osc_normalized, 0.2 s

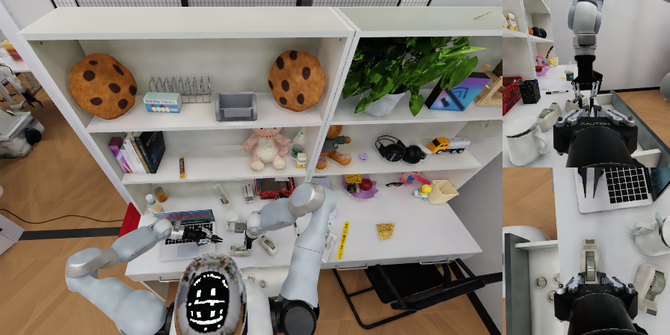R 384 -72 65, 1 19 -98, 100 -7 0, 26. L 387 49 160, -12 -96 -26, -99 12 0, 11. Camera -108 -64 1288, 65 -4 -75, -4 -100 2

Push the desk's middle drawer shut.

[-0.004, -0.017, 0.086, 0.000, 0.000, 0.000, 0.46, 0.000, 0.000, 0.000, 0.000, 0.000, 0.000, 0.81]
